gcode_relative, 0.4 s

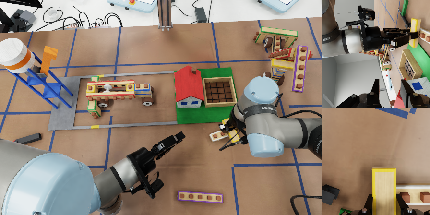R 443 -252 39, -1 0 -100, -31 95 0, 31. L 374 -45 185, 56 -80 -20, -3 22 -97, 32. Camera 192 -19 828, 41 5 -91, 0 -100 -5

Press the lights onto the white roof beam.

T1 G91 G1 X0.6 Y0.0 Z-4.0 A0.0 B0.0 C0.0 S0.3
